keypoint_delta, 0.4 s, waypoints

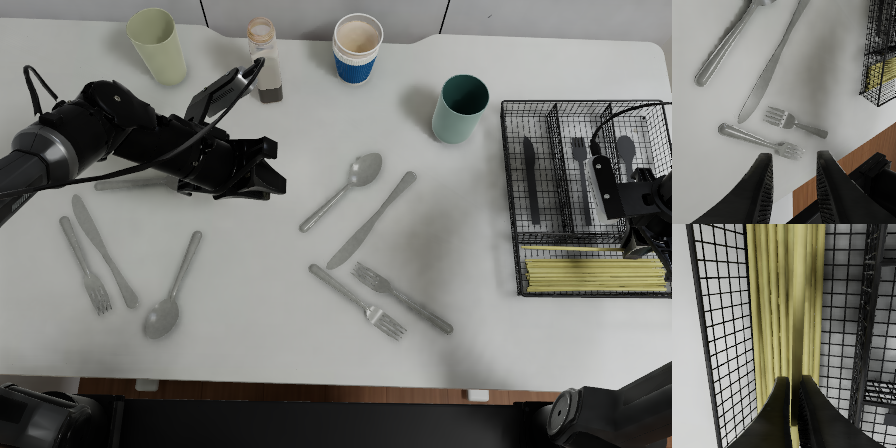R 429 768 238, -2 98 -22, 2 22 98, 3. L -69 668 286, 69 72 -1, 72 -69 0, 21. Camera 845, 2 94 33, 100 -2 0

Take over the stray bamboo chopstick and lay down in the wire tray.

R526552489503497494503497485 L500500500503497500497503500
